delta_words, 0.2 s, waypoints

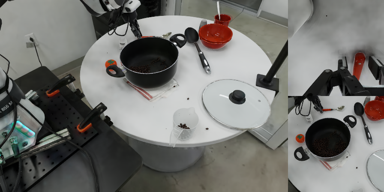R -46 575 942, 35 94 -3, -3 5 100, 38. Camera 589, -3 75 66, 100 4 0

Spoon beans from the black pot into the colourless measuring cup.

R right 1 up 2 away 1 tipaway 0 close 1
